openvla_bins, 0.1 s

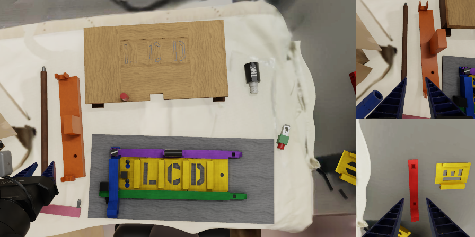R 446 -48 698, -1 -4 100, 97 -26 0, 44. L -287 99 678, 3 -49 87, 99 -8 -8, 37. Camera 749, 3 -10 -100

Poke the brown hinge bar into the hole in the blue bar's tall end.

128 128 128 128 128 128 108 124 125 131 135 124 130 89
